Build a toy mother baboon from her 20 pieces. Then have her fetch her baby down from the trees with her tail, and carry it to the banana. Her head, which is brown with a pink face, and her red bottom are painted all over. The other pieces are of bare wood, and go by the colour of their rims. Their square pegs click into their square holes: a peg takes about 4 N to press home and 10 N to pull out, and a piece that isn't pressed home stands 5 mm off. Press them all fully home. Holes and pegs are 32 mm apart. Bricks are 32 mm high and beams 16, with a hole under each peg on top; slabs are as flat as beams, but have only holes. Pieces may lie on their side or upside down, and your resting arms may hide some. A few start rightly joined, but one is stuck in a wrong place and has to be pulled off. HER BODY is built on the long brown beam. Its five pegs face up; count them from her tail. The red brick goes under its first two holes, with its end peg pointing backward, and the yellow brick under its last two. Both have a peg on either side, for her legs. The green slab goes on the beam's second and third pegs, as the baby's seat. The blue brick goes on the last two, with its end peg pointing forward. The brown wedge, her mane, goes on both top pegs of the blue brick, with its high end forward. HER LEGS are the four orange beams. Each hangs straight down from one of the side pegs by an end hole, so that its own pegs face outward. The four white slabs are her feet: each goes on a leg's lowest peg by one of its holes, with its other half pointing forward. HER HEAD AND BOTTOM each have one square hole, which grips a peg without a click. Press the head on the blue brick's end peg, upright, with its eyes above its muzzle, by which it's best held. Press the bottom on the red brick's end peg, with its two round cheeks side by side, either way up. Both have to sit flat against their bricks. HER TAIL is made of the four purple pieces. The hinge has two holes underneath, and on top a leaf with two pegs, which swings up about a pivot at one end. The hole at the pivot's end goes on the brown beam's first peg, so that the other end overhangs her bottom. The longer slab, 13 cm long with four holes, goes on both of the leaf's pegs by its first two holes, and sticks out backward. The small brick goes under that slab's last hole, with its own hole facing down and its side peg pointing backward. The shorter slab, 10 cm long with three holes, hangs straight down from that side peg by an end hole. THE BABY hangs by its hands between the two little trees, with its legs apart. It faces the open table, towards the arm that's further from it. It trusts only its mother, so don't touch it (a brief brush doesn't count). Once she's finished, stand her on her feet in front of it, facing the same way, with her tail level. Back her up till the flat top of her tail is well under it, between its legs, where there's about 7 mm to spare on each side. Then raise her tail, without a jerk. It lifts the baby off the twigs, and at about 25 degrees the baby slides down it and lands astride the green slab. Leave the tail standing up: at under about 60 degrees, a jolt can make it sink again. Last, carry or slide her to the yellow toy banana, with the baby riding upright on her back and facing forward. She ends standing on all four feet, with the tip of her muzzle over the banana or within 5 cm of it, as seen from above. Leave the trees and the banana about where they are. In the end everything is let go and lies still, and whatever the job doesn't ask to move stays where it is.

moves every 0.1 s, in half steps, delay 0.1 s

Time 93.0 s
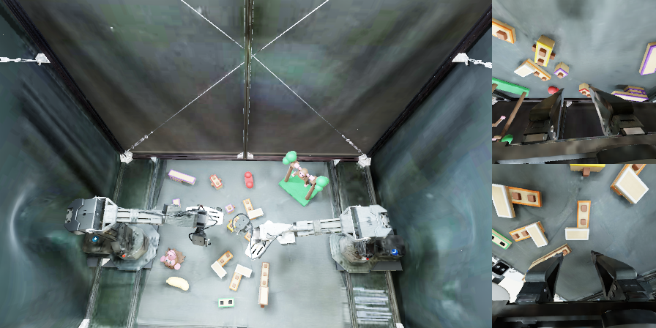C563 R510790294497600504554498584050 L466788342517591537402512515046

R432540404501466498500 L491498502
R446548414501472498500 L493498502
R465548443501480498500 L493498502
R476546467500486500500 L495498503
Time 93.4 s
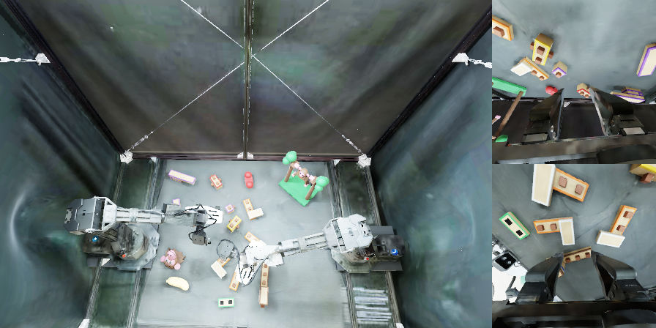C563 R503796281498600504541498591050 L466788342517591537402512515046

R485534488500494500500 L495500503
R489526495
R492518498
R494512498
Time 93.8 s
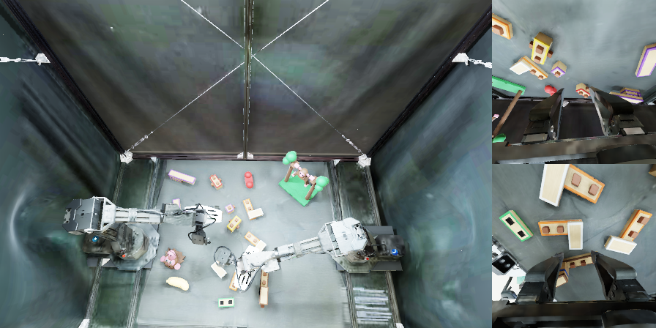C563 R502799279497600504539498592051 L465788342517591537402513513046

R496510499
R496510499
R494510498
R496510499
R496506499
